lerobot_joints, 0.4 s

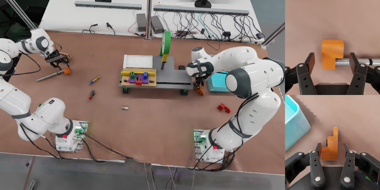R joints 32 18 -16 -130 -12 122 158, 411 -470 67, -33 -35 -88, -72 69 0, 48. L joints 61 41 -43 -106 24 116 156, 519 703 60, -26 -19 -95, -49 87 -3, 65. Camera -163 -22 1113, 41 2 -91, 7 -100 1
{"right_j1.pos": 31.6, "right_j2.pos": 18.0, "right_j3.pos": -16.3, "right_j4.pos": -130.2, "right_j5.pos": -12.1, "right_j6.pos": 122.0, "right_j7.pos": 158.4, "right_grip.pos": 55, "left_j1.pos": 60.7, "left_j2.pos": 41.5, "left_j3.pos": -43.4, "left_j4.pos": -106.1, "left_j5.pos": 23.7, "left_j6.pos": 116.2, "left_j7.pos": 156.4, "left_grip.pos": 74}

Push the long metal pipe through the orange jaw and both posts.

{"right_j1.pos": 32.3, "right_j2.pos": 18.9, "right_j3.pos": -17.3, "right_j4.pos": -130.9, "right_j5.pos": -11.8, "right_j6.pos": 123.5, "right_j7.pos": 158.2, "right_grip.pos": 55, "left_j1.pos": 63.0, "left_j2.pos": 43.0, "left_j3.pos": -45.6, "left_j4.pos": -107.3, "left_j5.pos": 26.9, "left_j6.pos": 116.7, "left_j7.pos": 154.4, "left_grip.pos": 74}
